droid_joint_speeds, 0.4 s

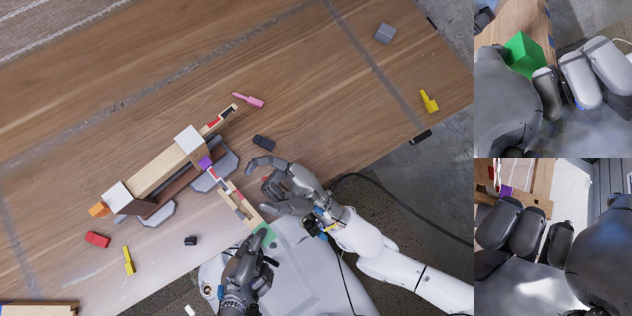R joints -72 -22 -24 -86 22 53 0, 417 -58 208, 24 83 50, -97 16 19, 56, tips -27 -131 240, -25 -194 239, -4 -138 138, 19 -142 130, 32 -145 124. L joints 70 42 26 -133 -97 36 49, 337 -34 89, 28 -96 -4, -7 2 -100, 39, tips -50 144 230, -49 191 231, -18 138 131, 4 142 127, 22 144 123. Camera 386 2 768, 18 -11 -98, -54 -84 0

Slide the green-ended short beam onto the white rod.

[0.00, 0.00, 0.00, 0.00, 0.00, 0.00, 0.00, 0.39, 0.000, 0.000, 0.000, 0.000, 0.000, 0.000, 0.000, 0.000, 0.000, 0.000, 0.000, 0.000, 0.000, 0.000, 0.000, -0.08, -0.02, 0.00, 0.06, -0.04, 0.03, 0.01, 1.00, 0.000, 0.000, 0.000, 0.000, 0.000, 0.000, 0.000, 0.000, 0.000, 0.000, 0.000, 0.000, 0.000, 0.000, 0.000]
